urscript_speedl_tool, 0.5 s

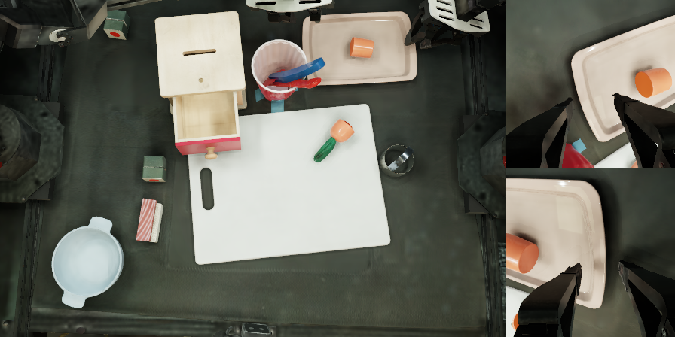R 325 840 427, -44 90 -3, 90 44 4, 35. L 99 788 450, 39 91 13, 91 -36 -19, 37. Camera 864, 0 98 20, 100 0 0

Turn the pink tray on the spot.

speedl(in_tool([0.000, -0.010, 0.005, 0.00, 0.00, 0.00]), a=5) # right
rq_move(113) # right
speedl(in_tool([0.000, 0.000, 0.000, 0.00, 0.00, 0.00]), a=5) # left
rq_move(105) # left
